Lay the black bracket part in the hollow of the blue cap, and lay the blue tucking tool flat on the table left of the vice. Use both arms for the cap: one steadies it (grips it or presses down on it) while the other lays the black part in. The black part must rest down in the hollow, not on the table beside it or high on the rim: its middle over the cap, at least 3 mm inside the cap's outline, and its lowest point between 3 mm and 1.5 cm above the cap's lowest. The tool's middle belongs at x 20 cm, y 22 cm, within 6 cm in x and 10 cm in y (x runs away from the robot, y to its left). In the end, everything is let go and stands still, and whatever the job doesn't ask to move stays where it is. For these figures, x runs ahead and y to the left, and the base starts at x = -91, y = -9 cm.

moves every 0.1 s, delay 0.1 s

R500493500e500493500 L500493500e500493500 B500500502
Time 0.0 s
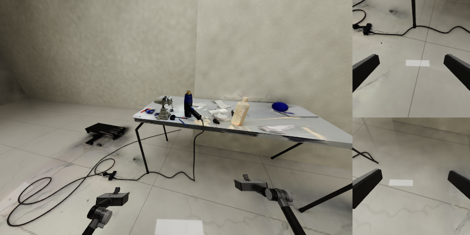C527 R610702387503568573600499497082e611661243 L402713376502570572600499498082e393663233 E500526

R500489497e499486499 L500486501e500486500
R500486497e499483499 L500483501e500482500
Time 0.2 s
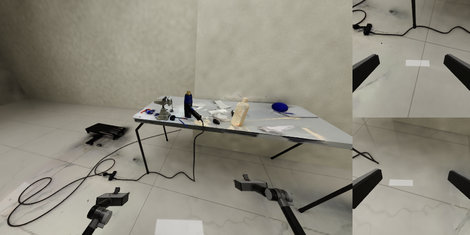C527 R610702387503568573600499497082e611661243 L402713376501570572600499498082e393663233 E500526

R500485498e499483499 L500483500e500483500
R500484499e500483500 L500483500e500483500
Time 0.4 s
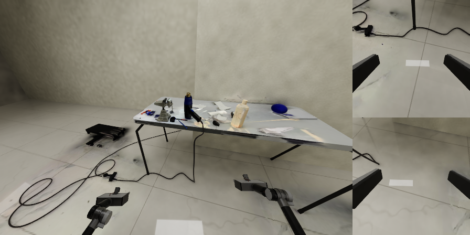C527 R610701387503568573600499497082e611661243 L402713376501570572600499498082e393663233 E500526

R500483499e500482500 L500482500e500482500
R500483499e499482500 L500482500e500482500
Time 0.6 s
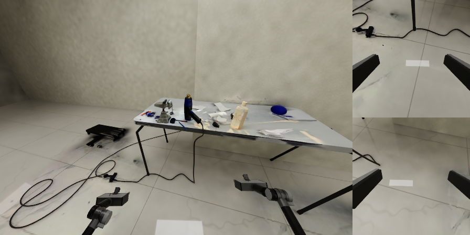C527 R610701387503568573600499497082e611661243 L402713376501570572600499498082e393663233 E500526

R500484499e499482500 L500482500e500482500
R501484499e500483500 L500483500e500483500
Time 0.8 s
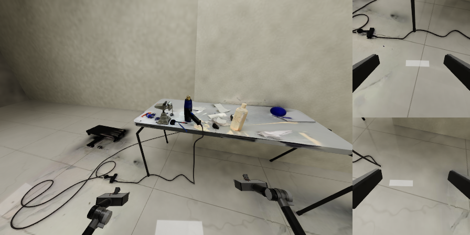C527 R610701387503568573600499497082e611661243 L402713376501570572600499498082e393663233 E500526

R500483499e500483500 L500483500e500483500
R500484499e500483500 L500483500e500483500
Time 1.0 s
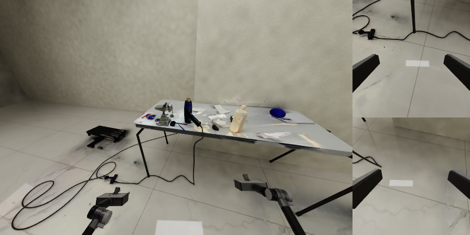C527 R610701387503568573600499497082e611661243 L402713376501570572600499498082e393663233 E500526

R500484499e500482500 L500483500e500482500
R500484499e499482500 L500482500e500482500
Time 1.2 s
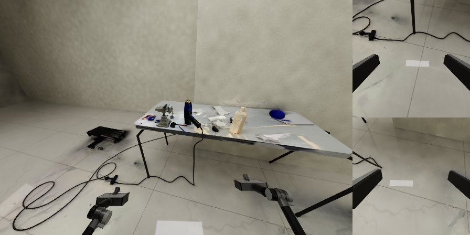C527 R610701387503568573600499497082e611661243 L402713376502570572600499498082e393663233 E500526

R500483499e499482500 L500482500e500482500
R500484499e500483500 L500482500e500482500
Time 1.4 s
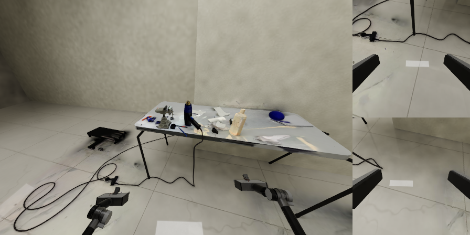C527 R610701387503568573600499497082e611661243 L402713377502570572600499498082e393663233 E500526

R500484500e500483500 L500482500e500483500
R500484499e499483500 L500483501e500483500
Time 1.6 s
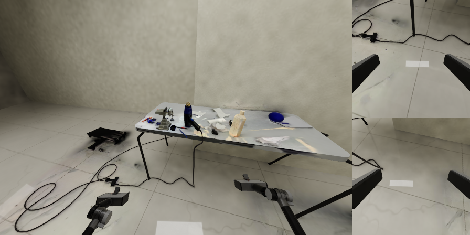C527 R610701387503568573600499497082e611661243 L402713377502570572600499498082e393663233 E500526

R501483499e500482499 L500483500e500482500
R500484499e500482499 L500482500e500482500
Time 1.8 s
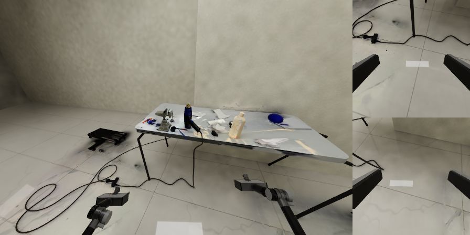C527 R610701387503568573600499497082e611661243 L402713377502570572600499498082e393663233 E500526

R500484499e500483499 L500482500e500482500
R500484499e499483499 L500482500e500483500
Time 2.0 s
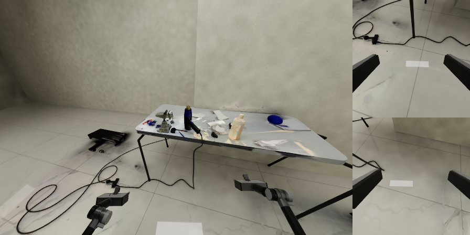C527 R610702387503568573600499497082e611661243 L402713377502570572600499498082e393663233 E500526

R500484499e499483499 L500482500e500483500
R500483499e500482499 L500482500e500482500
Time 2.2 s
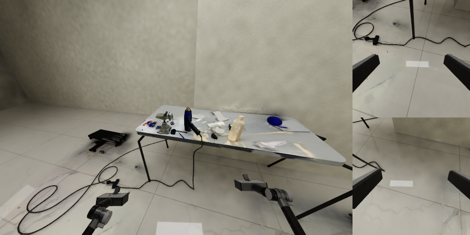C527 R610702387503568573600499497082e611661243 L402713377502570572600499498082e393663233 E500526

R500483499e500482499 L500483500e500482500
R501484499e500483499 L500483500e500483500
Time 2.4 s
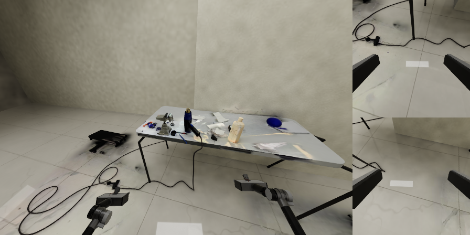C527 R610702387503568573600499497082e611661243 L402713377502570572600499498082e393663233 E500526

R501484499e500483499 L500483500e500483500
R500484499e500482499 L500482500e500482500
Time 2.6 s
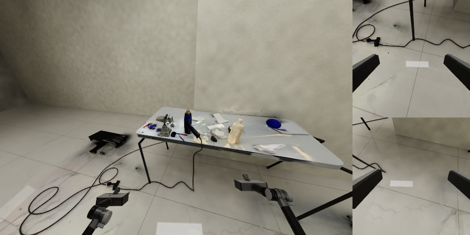C527 R610702387503568573600499497082e611661243 L402713376502570572600499498082e393663233 E500526

R500484499e500482499 L500482500e500482500
R500484499e499483499 L500482500e500483500
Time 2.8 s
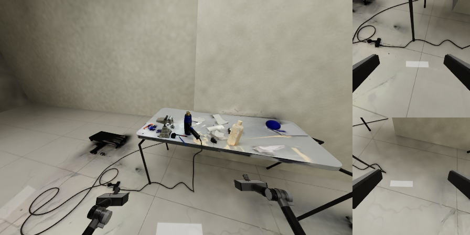C527 R610702387503568573600499497082e611661243 L402713376502570572600499498082e393663233 E500526

R500483499e499483499 L500483500e500483500
R500483499e500483499 L500483500e500482500
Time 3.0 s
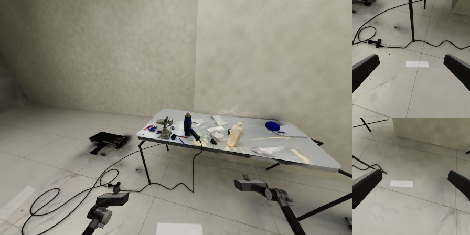C527 R610702387503568573600499497082e611661243 L402713376502570572600499498082e393663233 E500526

R500484499e500482499 L500482500e500482500
R500485499e500483499 L500484500e500483500
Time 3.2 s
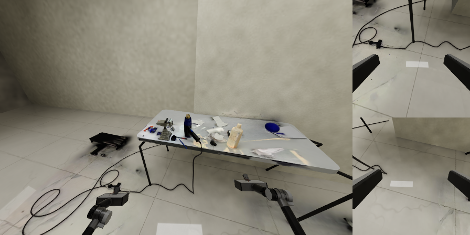C527 R610701387503568573600499497082e611661243 L402713377502570572600499498082e393663233 E500526

R500491499e500491499 L500491500e500491500
R500498499e499497499 L500496500e500497500
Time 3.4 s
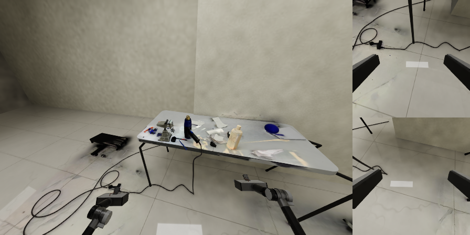C527 R610701387503568573600499497082e611661243 L402713377502570572600499498082e393664233 E500526

Re499500499 Le500500500
Re500500499 Le500500500
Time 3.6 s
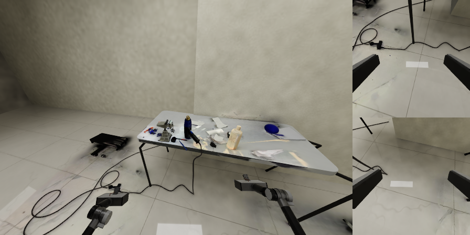C527 R610701387503568573600499497082e611661243 L402713377502570572600499498082e393663233 E500526

Re500500499 Le500500500
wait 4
R494491493498497499500 L508492498498499499500
R488481486495494498500 L516483495495497499500
R480467478492490497500 L528471493492495498500
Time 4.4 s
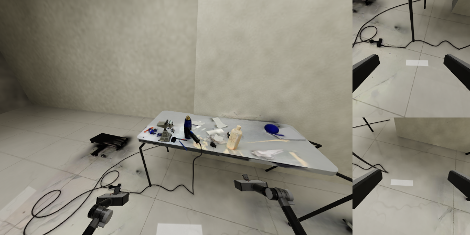C527 R608699384501570571600499500082e612661243 L404711375501572569600499500082e395664234 E500526

R474458472490486497500 L537463492491494497500
R472453472491485496500 L542458492491494497500
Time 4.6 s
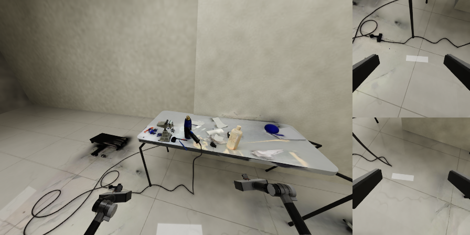C527 R603692378496576565600497509082e614661245 L410705372498577564600498505082e402664237 E500526

R472452471491485496500 L543457491489494497500e527495534
R471451470490485496500 L543457492489494497500e519493540
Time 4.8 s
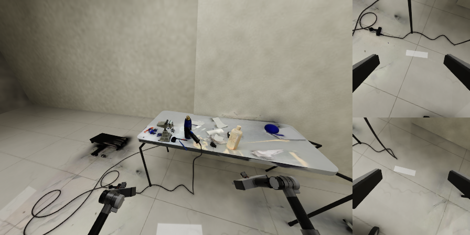C527 R596683371491581558598496521082e616659249 L419697369497583556599497510082e410663243 E500526

R472451472490485496500 L541456493491495497500
R471451472491485496500 L543456492490494497500
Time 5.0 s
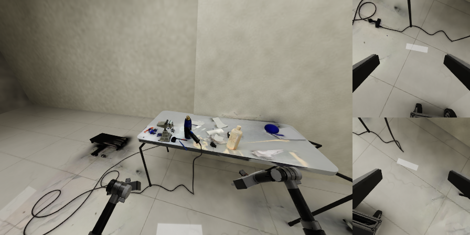C527 R590673364487586549594495533082e617657256 L427688367495587548599497515082e415661252 E500526

R471451472491486496500 L543456491489494497500e523482547
R471452473490486496500 L544455493490494497500e516479548
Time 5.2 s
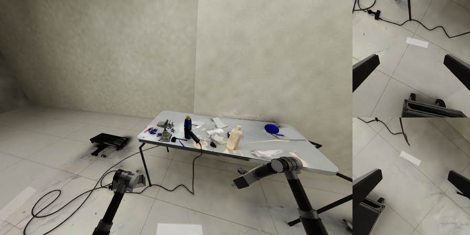C527 R584663357485591540590496543082e617654265 L437679364495591540598496521082e423658260 E500526

R471453473490485496500 L540456493491494498500
R478462480494488498500 L542456492490494497500
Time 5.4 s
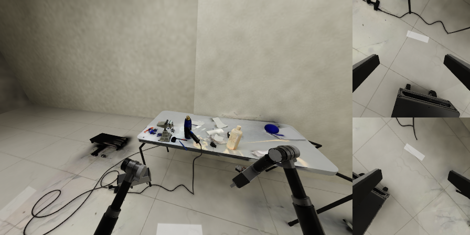C527 R578653351484594529584498554082e614649275 L445670361494595532596497526082e428653270 E500526

R483472486496492498500 L543456491489494497500e528467540
R491487493497496499500 L541457491490494497500e509468545
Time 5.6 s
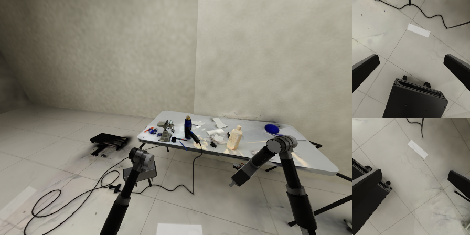C527 R573646347483596524580499560082e611645283 L454661358495597523595498531082e436647278 E500526

R497495500 L537458492491494498500
L529468495493496498500
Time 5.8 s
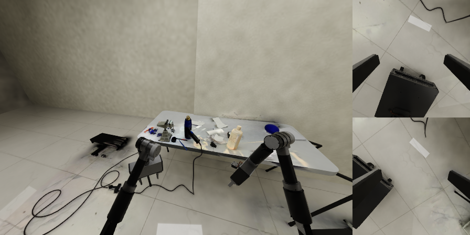C527 R571643346483596522578499562082e609644285 L463652355496599514593499536082e438640287 E500526

L521476497495498499500e498478526
L510487498e496488515
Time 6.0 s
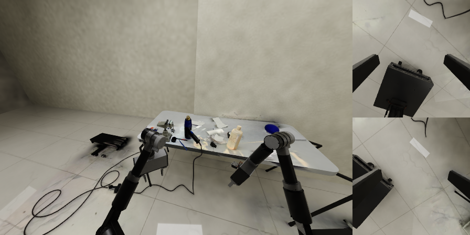C527 R571644346483596522578499562082e609644285 L469646354497600509592500539082e439634293 E500526

L501496501
hold
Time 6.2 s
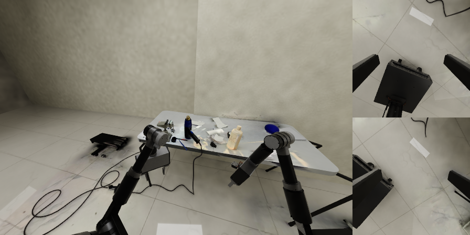C527 R571644346483596522578499562082e609644285 L470644354496600508592500539082e439632296 E500526

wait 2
B505500500
B510499500
B515499500
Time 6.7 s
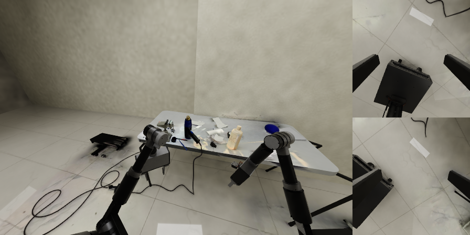C527 R571644346483596522578499562082e609644285 L470644354496600508592500539082e439632296 E500526

B518498500
B519498500
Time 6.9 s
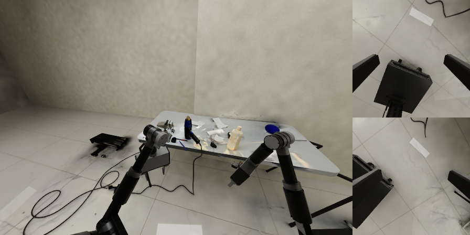C527 R571644346483596522578499562082e609644285 L470644354496600508592500539082e439632296 E500526

B519498500
B519497500
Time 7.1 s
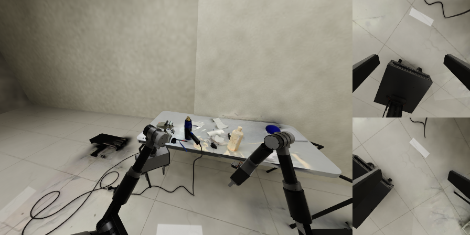C527 R571644346483596522578499562082e609644285 L470644354496600508592500539082e439632296 E500526

B519497500
B519497500
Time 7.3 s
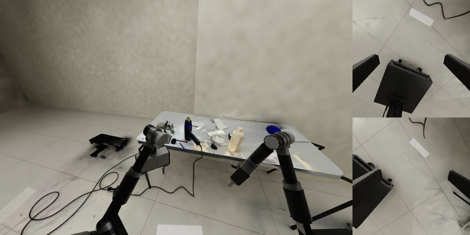C527 R571644346483596522578499562082e609644285 L470644354496600508592500539082e439632296 E500526

B519497500
B519497500
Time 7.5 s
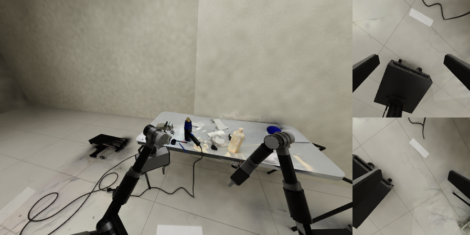C527 R571643346483596522578499562082e609644285 L470644354496600508592500539082e439632296 E500526

B519497500
B519497500
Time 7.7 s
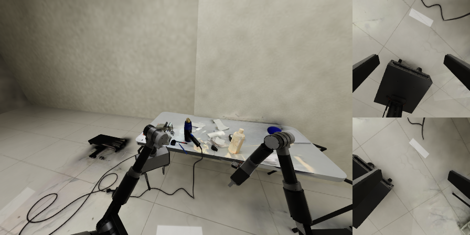C527 R571643346483596522578499562082e609644285 L470644354496600508592500539082e439632296 E500526

B519497500
B519497500
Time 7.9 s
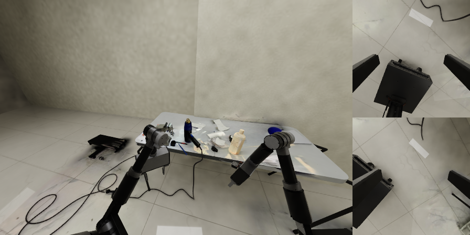C527 R571643346483596522578499562082e609644285 L470644354496600508592500539082e439632296 E500526

B519498500
B519498500
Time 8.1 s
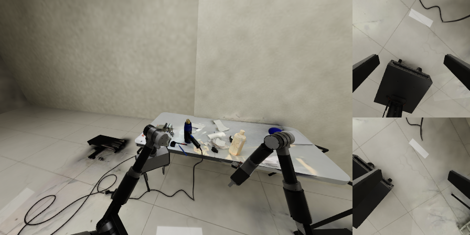C527 R571643346483596522578499562082e609644285 L470644354496600508592500539082e439632296 E500526

B519498500
B519497500
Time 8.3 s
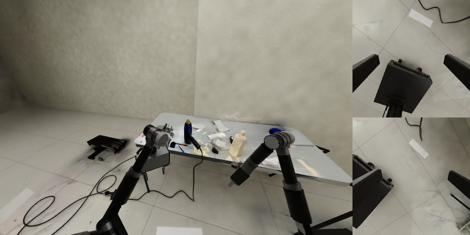C527 R571643346483596522578499562082e609644285 L470644354496600508592500539082e439632296 E500526

B519497500
B519497500
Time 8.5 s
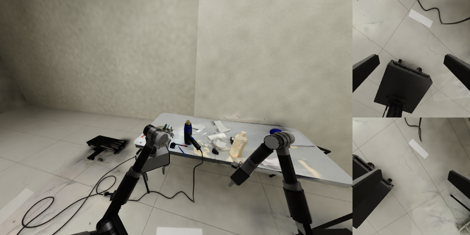C527 R571643346483596522578499562082e609644285 L470644354496600508592500539082e439632296 E500526

B519497500
B519497500
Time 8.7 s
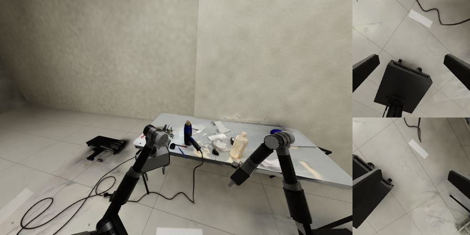C527 R571643346483596522578499562082e609644285 L470644354496600508592500539082e439632296 E500526

B519497500
B519497500
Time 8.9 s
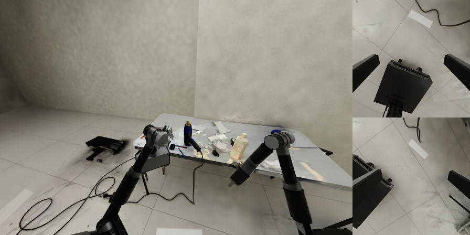C527 R571643346483596522578499562082e609644285 L470644354496600508592500539082e439632296 E500526

B519497500
B519497500
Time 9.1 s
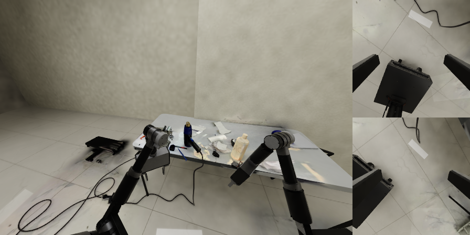C527 R571643346483596522578499562082e609644285 L470644354496600508592500539082e439632296 E500526

B519497500
B519497500
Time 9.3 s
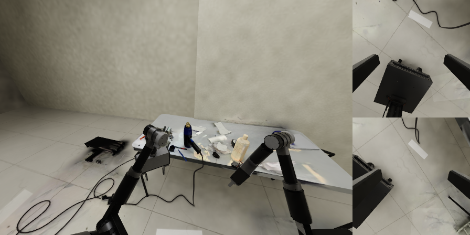C527 R571643346483596522578499562082e609644285 L470644354496600508592500539082e439632296 E500526

B519497500
B519497500
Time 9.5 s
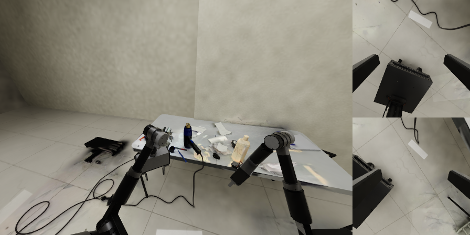C527 R571643346483596522578499562082e609644285 L470644354496600508592500539082e439632296 E500526

B519497500
B519498500
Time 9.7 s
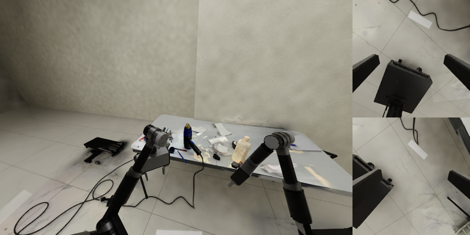C527 R571643346483596522578499562082e609644285 L470644354496600508592500539082e439632296 E500526

B519498500
B519498500
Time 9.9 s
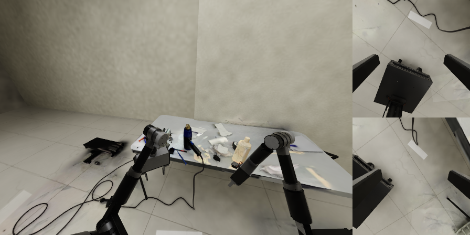C527 R571643346483596522578499562082e609644285 L470644354496600508592500539082e439632296 E500526

B519497500
B519497500
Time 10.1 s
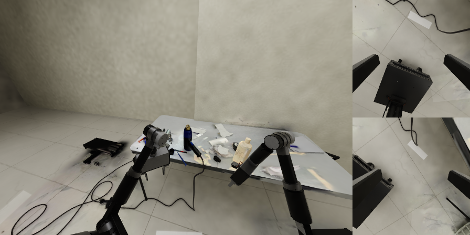C527 R571643346483596522578499562082e609644285 L470644354496600508592500539082e439632296 E500526

B519497500
B519497500
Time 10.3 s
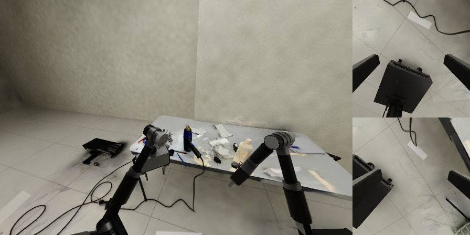C527 R571643346483596522578499562082e609644285 L470644354496600508592500539082e439632296 E500526

B519497500
B519497500
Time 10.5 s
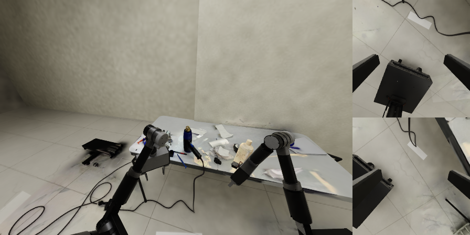C527 R571643346483596522578499562082e609644285 L470644354496600508592500539082e439632296 E500526

B519497500
B519497500
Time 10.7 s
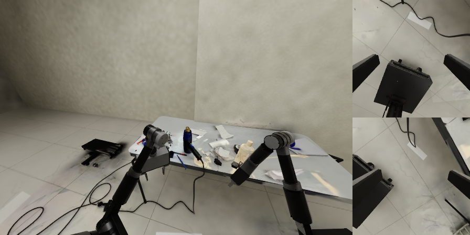C527 R571643346483596522578499562082e609644285 L470644354496600508592500539082e439632296 E500526

B519497500
B518497500
